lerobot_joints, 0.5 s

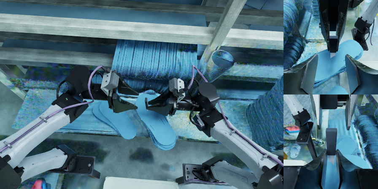R joints 29 66 38 29 -61 1, 198 -26 277, -1 100 1, 100 1 -1, 17. L joints -29 64 46 14 61 3, 202 31 305, 1 -100 -3, -100 -1 1, 53. Camera -93 1 858, 50 1 -87, 7 -100 3
{"right_j1.pos": 29.4, "right_j2.pos": 65.8, "right_j3.pos": 37.9, "right_j4.pos": 28.5, "right_j5.pos": -61.1, "right_j6.pos": 1.1, "right_grip.pos": 19, "left_j1.pos": -28.8, "left_j2.pos": 63.8, "left_j3.pos": 46.2, "left_j4.pos": 13.7, "left_j5.pos": 60.9, "left_j6.pos": 2.9, "left_grip.pos": 61}

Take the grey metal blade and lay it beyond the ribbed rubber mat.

{"right_j1.pos": 29.4, "right_j2.pos": 65.8, "right_j3.pos": 37.9, "right_j4.pos": 28.5, "right_j5.pos": -61.1, "right_j6.pos": 1.1, "right_grip.pos": 0, "left_j1.pos": -34.7, "left_j2.pos": 65.5, "left_j3.pos": 48.6, "left_j4.pos": 12.0, "left_j5.pos": 54.0, "left_j6.pos": 2.9, "left_grip.pos": 44}
